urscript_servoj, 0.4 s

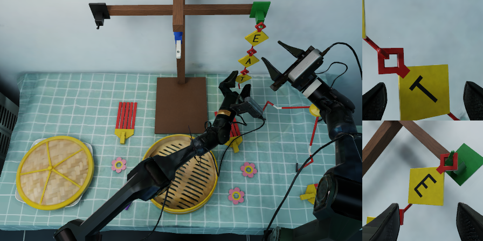R joints -20 99 -70 -71 -62 17, 475 -256 349, 78 63 6, 43 -60 67, 52. L joints -52 158 -134 -48 -37 88, 515 -208 149, 91 -41 8, -24 -66 -71, 71. Camera 0 -10 949, 41 1 -91, 0 -100 -1
servoj([-0.3466, 1.7260, -1.2213, -1.2373, -1.0858, 0.2918]) # right
rq_move(122) # right
servoj([-0.9007, 2.7606, -2.3310, -0.8315, -0.6443, 1.5304]) # left
rq_move(72) # left

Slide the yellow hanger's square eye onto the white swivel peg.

servoj([-0.6347, 1.4167, -0.9104, -1.3671, -1.0033, 0.4164]) # right
rq_move(128) # right
servoj([-0.9032, 2.7493, -2.3059, -0.8179, -0.6593, 1.5110]) # left
rq_move(65) # left
